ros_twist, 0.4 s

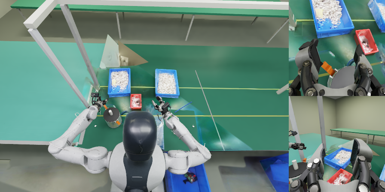R 482 -124 464, 68 62 38, 67 -74 0, 54. L 570 360 302, 89 -24 -40, -17 -96 21, 67. Camera -108 -20 1408, 55 -1 -84, 2 -100 2

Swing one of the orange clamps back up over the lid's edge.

right_twist: {linear: {x: 0.000, y: 0.000, z: 0.000}, angular: {x: 0.00, y: 0.00, z: 0.00}}
right_gripper: {position: 0.055}
left_twist: {linear: {x: 0.048, y: 0.039, z: -0.157}, angular: {x: 0.03, y: 0.62, z: -0.20}}
left_gripper: {position: 0.067}
